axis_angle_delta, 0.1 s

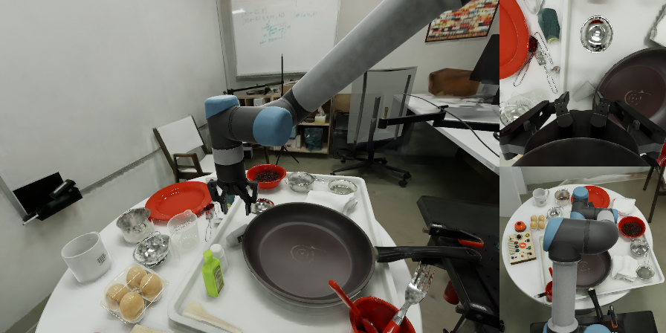R 667 -49 105, -1 0 -100, -99 -15 1, 56. Camera 443 386 473, 33 -83 -44, -94 -33 -8

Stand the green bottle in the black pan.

position: 0.2 10.4 3.0; rotation: -0.01 -0.06 -1.00 8.2; gripper: 5.6
